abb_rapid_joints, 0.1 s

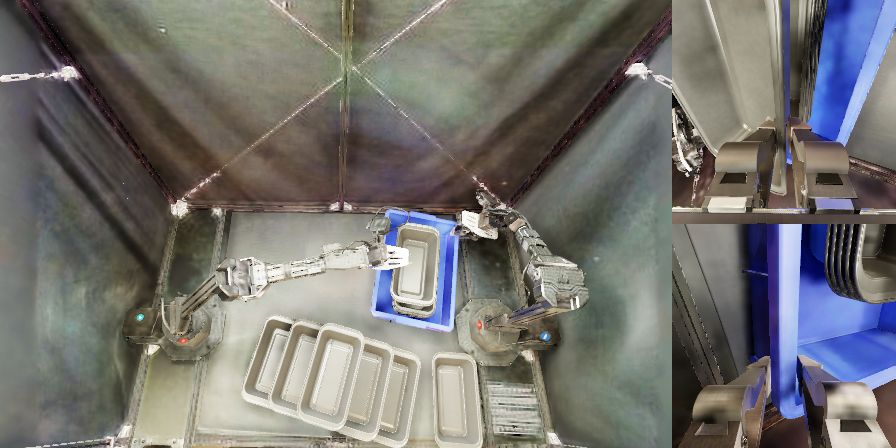R joints -95 -4 41 38 53 -18, 306 -383 82, 14 48 -86, 14 85 50, 18. L joints 12 38 -38 12 54 -77, 175 -166 166, 30 -53 -80, 17 85 -50, 3. Camera -237 15 1239, 44 0 -90, 2 -100 1
T_ROB_R: MoveAbsJ [-94.9,-4.1,40.7,38.5,53.0,-17.7], vmax, fine, tool0;
T_ROB_R: g_MoveTo 18.1;
T_ROB_L: MoveAbsJ [12.3,37.8,-38.1,12.0,54.0,-76.7], vmax, fine, tool0;
T_ROB_L: g_MoveTo 3.3;

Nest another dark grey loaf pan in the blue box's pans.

T_ROB_R: g_MoveTo 0.0;
T_ROB_L: MoveAbsJ [11.4,43.5,-41.8,13.4,51.7,-78.3], vmax, fine, tool0;
T_ROB_L: g_MoveTo 0.0;
